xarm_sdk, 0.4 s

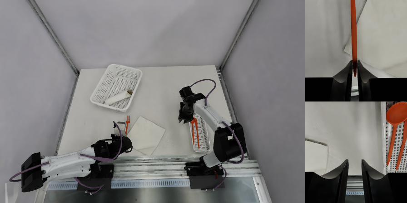R 262 -200 99, 18 7 -98, -21 -97 -10, 21. L 155 145 75, 71 -13 -69, -12 -99 7, 5. Camera -120 -27 983, 51 0 -86, -2 -100 -2
right.set_servo_cartesian([261.8, -200.2, 99.2, -173.9, -9.0, -13.4])
right.set_gripper_position(211)
left.set_servo_cartesian([155.4, 145.2, 75.0, 174.4, -46.3, -2.6])
left.set_gripper_position(55)

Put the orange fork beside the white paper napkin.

right.set_servo_cartesian([246.5, -271.8, 80.4, -170.3, -12.8, -8.3])
right.set_gripper_position(218)
left.set_servo_cartesian([142.2, 199.4, 33.6, 181.0, -45.7, -1.8])
left.set_gripper_position(0)
